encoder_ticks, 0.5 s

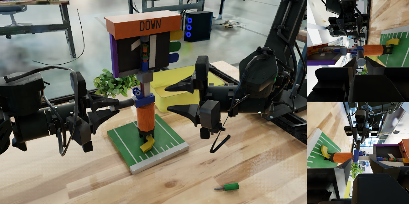R joints 27 99 43 30 69 -64, -22 -60 176, 68 72 -17, 14 11 98, 44. L joints 8 100 19 77 5 91, 36 56 154, 3 -100 -7, -1 7 -100, 18. Camera -391 168 452, 75 -37 -55, -45 -89 0
2357,3173,2534,2395,2828,1320,44,2136,3189,2263,2927,2109,3080,18

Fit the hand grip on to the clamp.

2357,3173,2534,2395,2828,1320,44,2141,3235,2259,3005,2122,2570,32
